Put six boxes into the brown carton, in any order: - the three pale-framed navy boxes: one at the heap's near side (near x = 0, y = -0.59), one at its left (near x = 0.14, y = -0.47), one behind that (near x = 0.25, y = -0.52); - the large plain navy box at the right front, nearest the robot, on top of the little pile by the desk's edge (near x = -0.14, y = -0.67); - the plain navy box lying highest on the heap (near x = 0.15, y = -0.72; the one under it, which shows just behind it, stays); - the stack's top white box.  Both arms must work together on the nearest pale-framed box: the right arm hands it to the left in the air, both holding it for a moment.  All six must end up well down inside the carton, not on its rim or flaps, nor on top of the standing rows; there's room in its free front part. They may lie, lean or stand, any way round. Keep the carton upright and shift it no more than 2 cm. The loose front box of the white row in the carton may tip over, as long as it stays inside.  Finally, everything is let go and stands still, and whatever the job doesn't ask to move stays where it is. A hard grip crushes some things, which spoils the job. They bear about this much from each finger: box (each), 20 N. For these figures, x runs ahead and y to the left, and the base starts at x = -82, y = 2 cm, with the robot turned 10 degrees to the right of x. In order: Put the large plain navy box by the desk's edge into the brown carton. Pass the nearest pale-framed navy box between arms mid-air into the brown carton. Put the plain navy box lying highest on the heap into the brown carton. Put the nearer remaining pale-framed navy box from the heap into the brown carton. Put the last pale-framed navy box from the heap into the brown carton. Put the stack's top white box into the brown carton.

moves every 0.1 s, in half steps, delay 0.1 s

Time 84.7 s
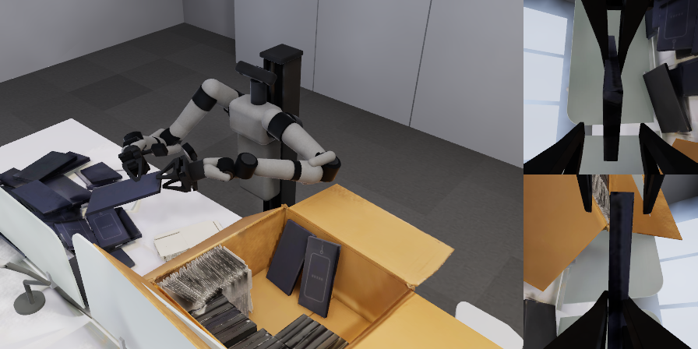C535 R408742585530519406474407473010e411777707 L424738581405529494526593527044e552747614

L486508497
L489506497
L494504497
L499504496
L499504496
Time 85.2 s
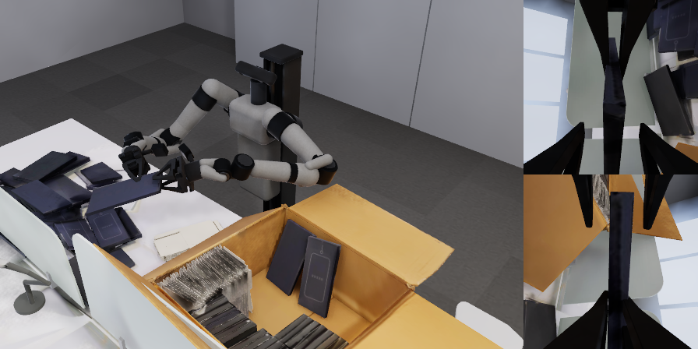C535 R408742585530518406474407473010e411777707 L421739581404529494526593527044e549748613

L499504496
L500504497
L500504497
L500504497
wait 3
L500502500499500501495
L500502500500500500495
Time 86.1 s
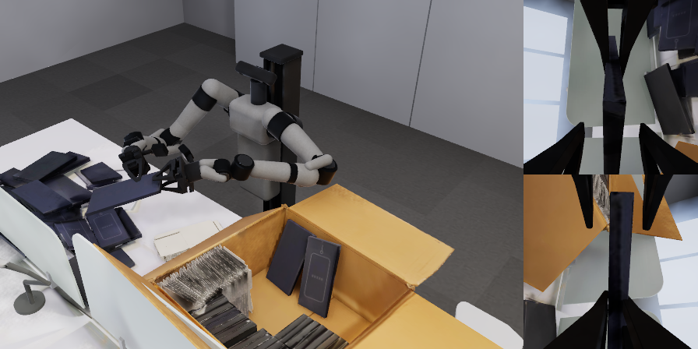C535 R408742585530518406474407473010e411777707 L421739580405529493526593527044e549748613

L500500500500500500492
L500500500500500500492
L500502500500500500492
L500500500500500500492
L500500500500500500492
